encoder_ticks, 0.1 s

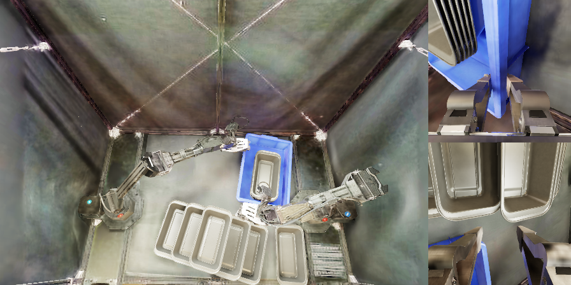R joints 18 -16 25 -19 56 130, -65 -102 216, 12 49 -86, 21 83 51, 42. L joints 28 44 -30 -10 33 -51, 305 -148 77, 24 -63 -74, 16 77 -61, 16. Camera -237 15 1239, 44 0 -90, 2 -100 1
2254,1864,2331,1830,2680,3530,42,2368,2551,1709,1937,2421,1464,16

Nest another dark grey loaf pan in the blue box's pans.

2374,1974,2247,1755,2702,3676,42,2370,2549,1713,1936,2422,1466,0
